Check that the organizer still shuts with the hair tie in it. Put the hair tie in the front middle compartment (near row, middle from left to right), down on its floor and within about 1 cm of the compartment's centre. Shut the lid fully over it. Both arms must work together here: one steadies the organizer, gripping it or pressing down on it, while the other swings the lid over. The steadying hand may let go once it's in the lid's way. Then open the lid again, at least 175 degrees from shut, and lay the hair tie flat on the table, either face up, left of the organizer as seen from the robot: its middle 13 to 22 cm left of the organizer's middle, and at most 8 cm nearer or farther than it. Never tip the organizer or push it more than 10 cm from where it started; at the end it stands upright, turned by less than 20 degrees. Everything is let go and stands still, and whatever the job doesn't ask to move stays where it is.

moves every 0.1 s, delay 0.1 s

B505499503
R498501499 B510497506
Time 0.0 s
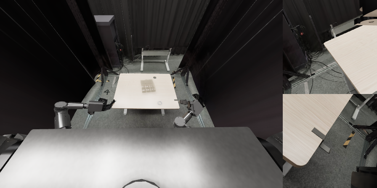C555 R607663342480568571402491481124e602629239 L402669345468547582594508532129e387625257 E500556

R498501498 B514496509
B517494510
B518494511
B518493511
B518493511
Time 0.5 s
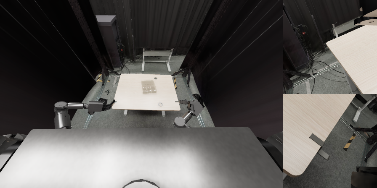C555 R608666344480568570402491480124e605631240 L403671346467547582594508533129e389627257 E500556

B518493511
B518493512
B519493512
B519494512
B519494512
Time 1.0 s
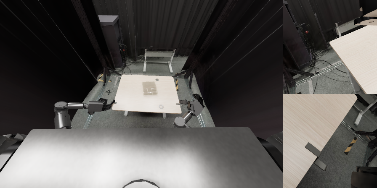C555 R606665346479568570402491480124e603630241 L401670347467547581594508534129e387626258 E500556

B518494512
B518493511
B518493511
B518493511
B519493512
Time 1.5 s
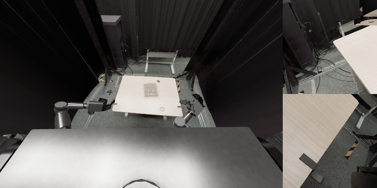C556 R609664343480568570402491481124e605630239 L404670346467547582594508533129e389625257 E500556

B519493512
B518493512
B518493512
B518494511
B518494511
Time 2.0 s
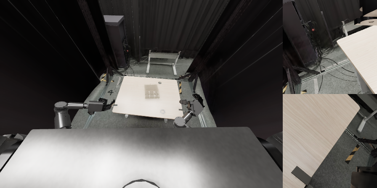C555 R606662346480568571402491481124e601627241 L401667350468547582594508532129e386623261 E500556

B519494511
B518493511
B518493512
B518493512
B518493512
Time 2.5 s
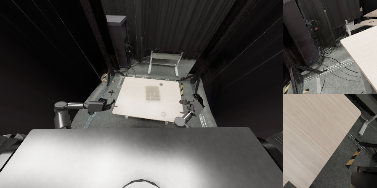C555 R608663345481568571402491482124e602628241 L403669351469547582595508531129e387624262 E500556

B519493512
B519493511
B519493511
B518493511
B518494512
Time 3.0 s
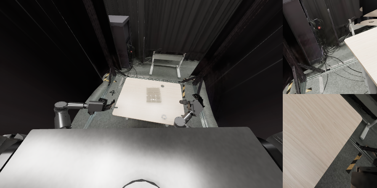C555 R605664345480568570402491480124e601630241 L400670348467547582594508533129e385625258 E500556

B518494512
B518494512
B518493512
B518493511
B518493511
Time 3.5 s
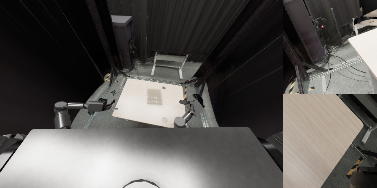C556 R605665345481568571402491482124e600631241 L401671351469547582595508531129e384626262 E500556

B518493511
B518493512
B518493512
B518493512
B519493512
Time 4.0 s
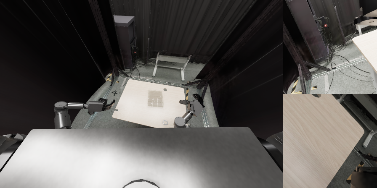C555 R608666347480568570402491480124e604631242 L403671349467547582594508533129e388627260 E500556

B519493511
B519493511
B518493511
B518494512
B518494512
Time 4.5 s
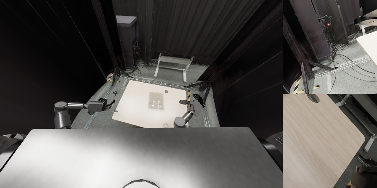C555 R609665344480568570402491480124e605630240 L404671347467547582594508533129e389626258 E500556

B518494512
B518493512
B518493512
B518493511
B518493511
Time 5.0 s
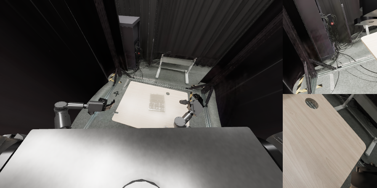C555 R606664345480568570402491480124e603630240 L401670346467547582594508533129e387625257 E500556

B518493512
B518493511
B518493512
B518493512
B518493511
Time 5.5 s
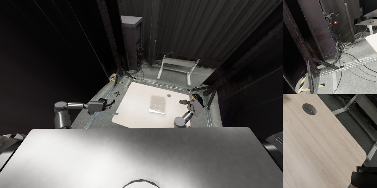C555 R607665343480568570402491480124e603630238 L402671345467547582594508533129e387626256 E500556

B518493512
B518493512
B518494512
B518494512
B518494511
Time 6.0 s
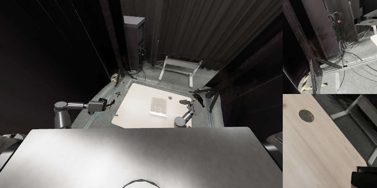C556 R608669344479568570402491480124e605634240 L403674345467547581594508533129e389630256 E500556

B518494511
B519494511
B514495508
B509497505
hold
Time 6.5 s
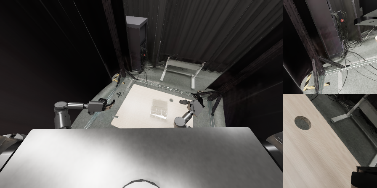C556 R610666344480568570402491481124e606631239 L405672347468547582594508532129e390627258 E500556

hold
hold
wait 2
R498499497498496499500 L504499501499499499482
R496499493495491498500 L507499502498499499482
R492499485491484496490 L510500502498498499500
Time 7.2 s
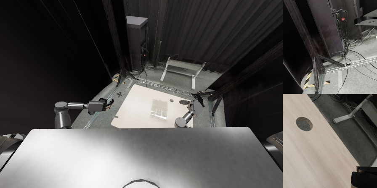C556 R609665342477571567403492475124e613629235 L407672346467550580594508533108e391627258 E500556

R489500479487477495490 L512499503497498498500
R487499475485472494494 L516499503496498497500
R486499472483469493492 L518498503496497497500
R486500471482469493495 L523498503494496497500
R486499471482469493493 L527497503493495496500
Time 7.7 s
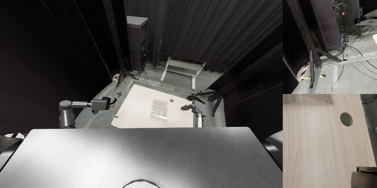C556 R602665328463589526427489433098e643616228 L416672348465558573592507538108e398627259 E500556

R485499471483469493493 L533496501492495495500
R485499471483469493493 L536497499491494494500
R486499472482469492492 L540496496490493494500
R487498472482468492492 L543496493488493493500
R487498472482468492494 L545496489487493492500
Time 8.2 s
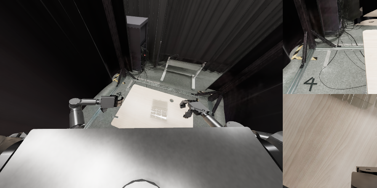C556 R594664313475593474473468409076e668588245 L436669347465575557587505548108e413626260 E500556

R487499472483469492493 L544497486485493492500
R486498474483470493491 L544497481485493492500
R486497476483471494493 L544497478485493492500
R480498467495479503496 L539499476484494493500
R474498461508484512500 L536499475484494493500
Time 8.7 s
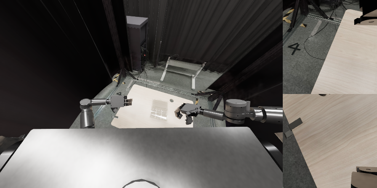C556 R585663298506585448517448416057e670574257 L459668336472592526581508559108e429622256 E500556

R474504453515483515500 L532500475486494493500
R474509442517482516500e477567352 L528499476487495494500
R470510430520480519492e426590302 L523499478488496495500
R482515424520483517492e397570321 L520500481490496496500
R483514425518485518500e401543374 L515500484492496497500
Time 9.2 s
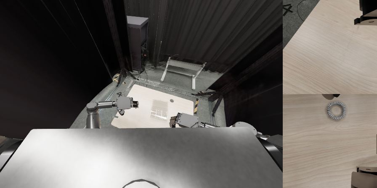C556 R572667275495596471552478418043e661593220 L474668324481598501576514563108e440619250 E500556

R476507431517487521500e419525420 L512499487493497497500
R476499453512491518496e449513461 L510499489494498497500
R485497477505496510495 L509500491496499498500e499502493
R495500492502498503500 L505500495e496503494
R499500498
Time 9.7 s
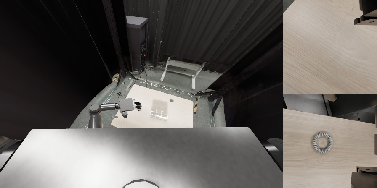C556 R564669254477596486566505425039e638604193 L479668319485598491575517564108e443618247 E500556

hold
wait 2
R500507500e500507500 L499507500e500507500
R500514500e500514500 L499514500e500514500
R500518500e500518500 L500518500e500517500
R500518500e500518500 L501518500e500517500
